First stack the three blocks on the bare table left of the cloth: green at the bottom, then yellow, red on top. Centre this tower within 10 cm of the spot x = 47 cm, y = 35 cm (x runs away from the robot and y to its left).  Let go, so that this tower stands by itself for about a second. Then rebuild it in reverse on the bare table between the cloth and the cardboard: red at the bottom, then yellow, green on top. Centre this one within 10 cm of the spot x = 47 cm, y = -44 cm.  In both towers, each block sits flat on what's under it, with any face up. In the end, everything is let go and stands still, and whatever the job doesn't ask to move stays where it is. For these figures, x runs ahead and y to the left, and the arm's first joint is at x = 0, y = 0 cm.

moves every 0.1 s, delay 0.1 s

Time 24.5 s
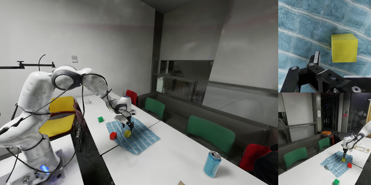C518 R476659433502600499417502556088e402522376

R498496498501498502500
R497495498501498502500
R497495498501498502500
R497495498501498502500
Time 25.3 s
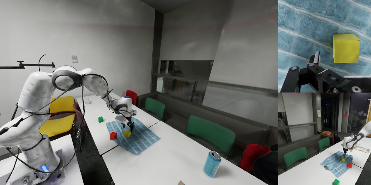C518 R477659433501600500416500555088e403523376

R496496500
R497497500
R498499499
hold
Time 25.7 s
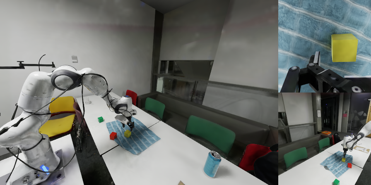C518 R476658433500600500416500555088e402522375

R499501498
R499501499
R499501499
R498501499
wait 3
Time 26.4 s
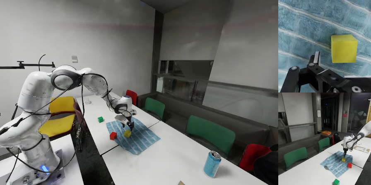C518 R476658433500600500416500555088e402522375

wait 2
R502512504
R502523506
R503531509500499500500
R505535510
R507529509
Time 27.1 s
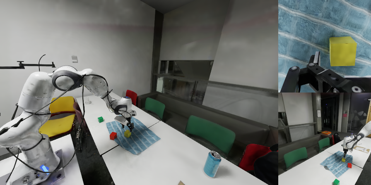C518 R474662433498600500416498555088e403523376

R510526508
R513522506
R513521505499499497500
R513520505499499497500
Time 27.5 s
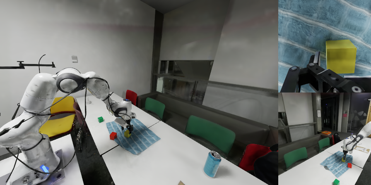C518 R473667434497600501416497554088e406526377

R513520505499500497500
R513519505498500497500
R513519505498500497500
R512518505498500497500
